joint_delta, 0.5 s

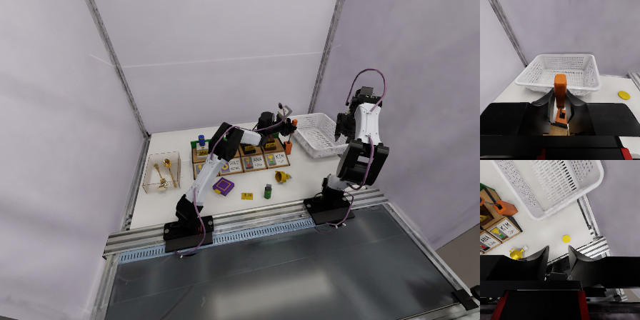R joints -34 56 67 -67 -3 -5, 179 -416 228, 50 -26 -82, -46 -89 0, 44. L joints -51 141 106 41 27 1, 381 -275 187, 22 -97 9, -97 -23 -7, 20. Camera -432 176 756, 72 -14 -68, -19 -98 0

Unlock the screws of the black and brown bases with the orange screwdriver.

R500500500500500500501 L497463533333485505480
